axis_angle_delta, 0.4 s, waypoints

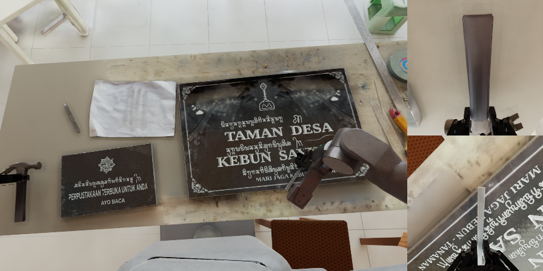R 250 -319 59, 0 -1 -100, 65 76 0, 9. L 272 586 44, 14 0 -99, -7 100 -1, 28. Camera 156 -17 855, 26 0 -96, -6 -100 -2

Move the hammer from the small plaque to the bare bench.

right position: -3.8 -5.3 0.0; rotation: 0.01 -0.01 -1.00 18.4; gripper: 0.0
left position: -0.2 0.6 -2.1; rotation: 0.45 0.72 0.53 0.3; gripper: 0.0
